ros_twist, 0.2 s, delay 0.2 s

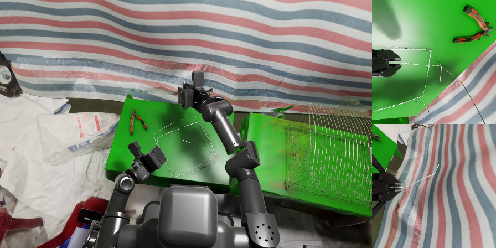R 748 20 262, 77 40 -51, 32 -92 -23, 2. L 439 152 81, 68 -28 -68, 25 -77 58, 4. Camera 15 4 1340, 43 0 -90, 2 -100 1

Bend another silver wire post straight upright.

right_twist: {linear: {x: -0.023, y: -0.122, z: 0.027}, angular: {x: 0.63, y: -0.20, z: -0.21}}
right_gripper: {position: 0.000}
left_twist: {linear: {x: 0.000, y: 0.000, z: 0.000}, angular: {x: 0.00, y: 0.00, z: 0.00}}
left_gripper: {position: 0.000}
